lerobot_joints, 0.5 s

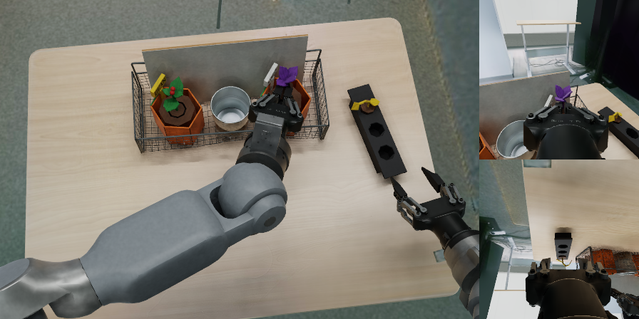R joints -45 18 -61 110 -122 -25 -37, 378 -290 89, 83 17 -53, -19 98 0, 58. L joints 37 -69 41 -90 -56 13 -46, 560 -87 141, 82 -32 -47, -36 -93 0, 6. Camera 100 46 1077, 33 -4 -94, -11 -99 0
{"right_j1.pos": -45.3, "right_j2.pos": 17.7, "right_j3.pos": -60.6, "right_j4.pos": 110.1, "right_j5.pos": -121.7, "right_j6.pos": -24.5, "right_j7.pos": -36.7, "right_grip.pos": 57, "left_j1.pos": 37.5, "left_j2.pos": -68.8, "left_j3.pos": 41.4, "left_j4.pos": -90.2, "left_j5.pos": -56.3, "left_j6.pos": 13.2, "left_j7.pos": -45.6, "left_grip.pos": 6}

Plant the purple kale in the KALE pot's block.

{"right_j1.pos": -45.3, "right_j2.pos": 17.7, "right_j3.pos": -60.6, "right_j4.pos": 110.1, "right_j5.pos": -121.7, "right_j6.pos": -24.5, "right_j7.pos": -36.7, "right_grip.pos": 57, "left_j1.pos": 38.1, "left_j2.pos": -69.2, "left_j3.pos": 42.2, "left_j4.pos": -88.1, "left_j5.pos": -55.5, "left_j6.pos": 11.7, "left_j7.pos": -44.6, "left_grip.pos": 0}
